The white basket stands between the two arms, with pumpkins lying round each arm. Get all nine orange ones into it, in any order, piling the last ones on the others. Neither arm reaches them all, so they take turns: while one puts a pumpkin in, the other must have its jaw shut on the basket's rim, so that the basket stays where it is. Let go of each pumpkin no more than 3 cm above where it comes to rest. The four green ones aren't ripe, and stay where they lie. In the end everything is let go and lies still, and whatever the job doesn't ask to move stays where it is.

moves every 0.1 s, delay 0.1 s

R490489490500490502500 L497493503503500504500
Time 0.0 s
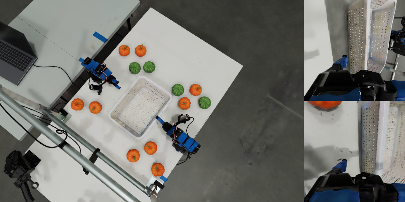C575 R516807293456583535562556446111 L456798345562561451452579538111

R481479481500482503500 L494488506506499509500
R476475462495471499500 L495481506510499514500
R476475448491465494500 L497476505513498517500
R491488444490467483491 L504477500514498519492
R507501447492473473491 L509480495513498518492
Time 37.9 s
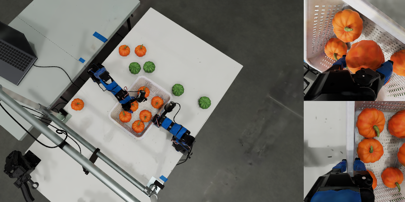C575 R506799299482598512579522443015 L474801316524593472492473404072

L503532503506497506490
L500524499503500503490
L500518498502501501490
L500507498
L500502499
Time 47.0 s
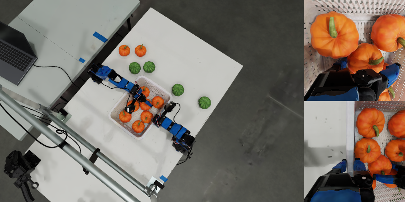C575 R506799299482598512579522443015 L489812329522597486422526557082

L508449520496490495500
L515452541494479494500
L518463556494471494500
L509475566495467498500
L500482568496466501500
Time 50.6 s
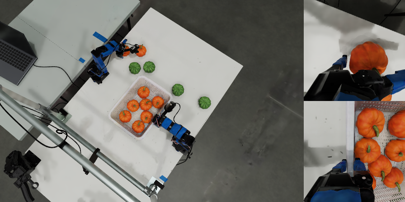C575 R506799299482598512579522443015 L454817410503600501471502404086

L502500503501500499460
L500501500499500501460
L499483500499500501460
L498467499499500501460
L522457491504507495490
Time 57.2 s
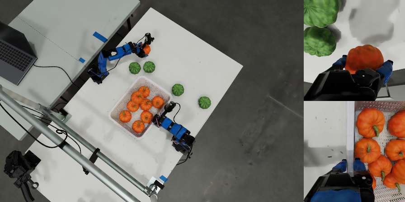C575 R506799299482598512579522443015 L497800402553583517527502404071

L531468441505525488490
L524472438503524490490
L516477435502523492490
L510480432502524493490
L502485431501524495490
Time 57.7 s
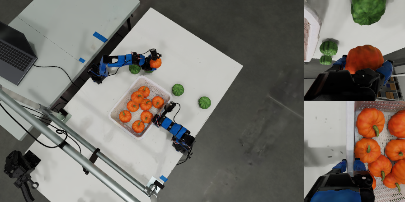C575 R506799299482598512579522443015 L508787371569572494485507401071

L496487431500523496490
L488491431500523498490
L483493432500523498490
L476496434501523500490
L470500436501522502490
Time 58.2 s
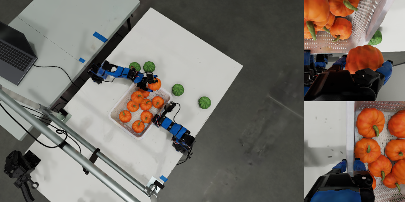C575 R506799299482598512579522443015 L502783336564570467448508415071

L464504440501521503490
L460508444502521505490
L459512455504518507490
L459516462505515508490
L465520471506512508490
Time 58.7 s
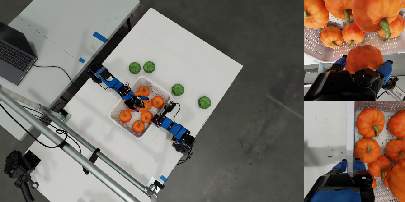C575 R506799299482598512579522443015 L482789309542578453421505439071

L471524478507510507490
L484527487506505505490
L494528492504502504490
L499523496503500502490
L500517497
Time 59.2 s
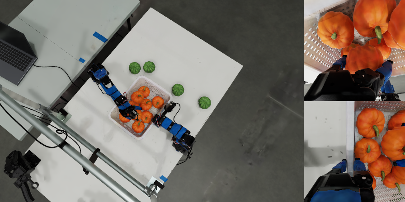C575 R506799299482598512579522443015 L475803304529587459416503446071

L500508498
L499504500
L498504501
L498504500
L498503500
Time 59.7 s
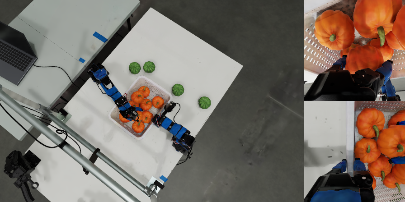C575 R506799299482598512579522443015 L475803302531585457416503446071

L499503500
L499503501
L499502500
L499502501
hold
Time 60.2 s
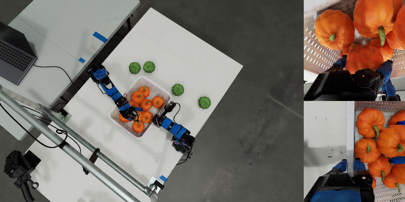C575 R506799299482598512579522443015 L475803302531584456416503446071

hold
hold
L499501500500500500514
L497501499501501500509
L497491500500501500507
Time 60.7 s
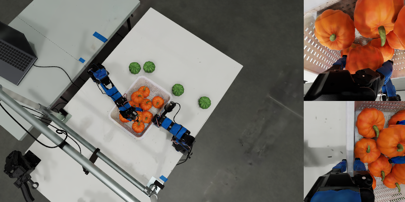C575 R506799299482598512579522443015 L475806302529586459416503447080

L499475499496500497500
L497456503493500495500
L495442506491501494500
R501501499500500500516 L483448520496501497514
R502501498500500500516 L473458532501501500514
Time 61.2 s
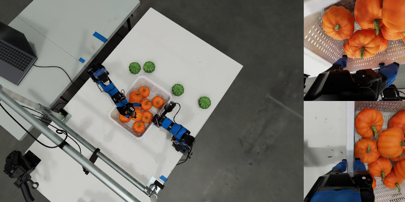C575 R506799299482598512579522443016 L471789307532584455416503446084

R506488496500500500513 L468469539503502502512
R509475494 L468479541504501503505
R506466495503500504531 L470488539504501503500
R504465497506500508531 L473491535503502502500
R500471500508500511521 L477497530503501502500
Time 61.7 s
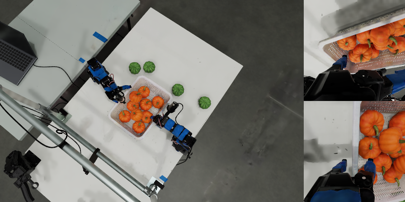C575 R509789296480597514579524443054 L455781328524590464415502448096

R497477502510500513505 L480499526502501501500
R498488501506500508500 L484501521
R499496500502500503500 L488500516500501500500
R500498500 L493499509
L498497502
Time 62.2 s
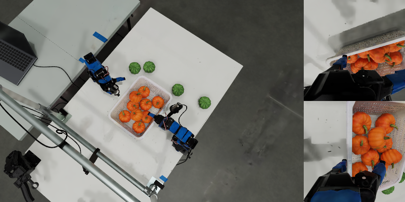C575 R509784296471594520576535445059 L448782337521593469414502448096

L499497500
L499496500
L499496500
L499497500
L499497500
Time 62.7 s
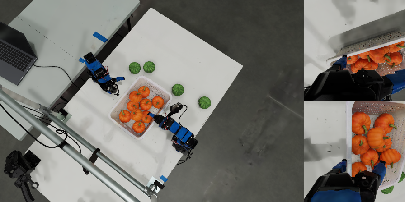C575 R509783297470593521575536445059 L448782337522592468414502449096

hold
hold
hold
hold
hold
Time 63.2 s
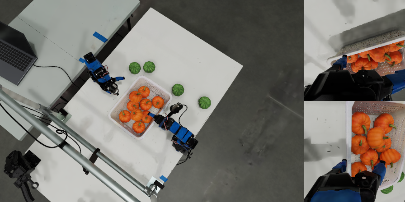C575 R509783297470593521575536445059 L448782337522592467414502449096

hold
hold
hold
hold
hold
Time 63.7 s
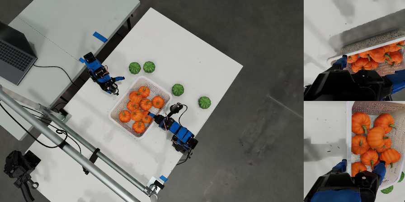C575 R509783297470593521575536445059 L448782337522592467414502449096

hold
hold
hold
hold
hold
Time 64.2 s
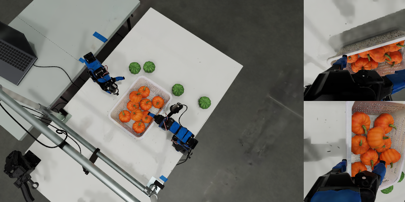C575 R509783297470593521575536445059 L448782337522592467414502449096

done
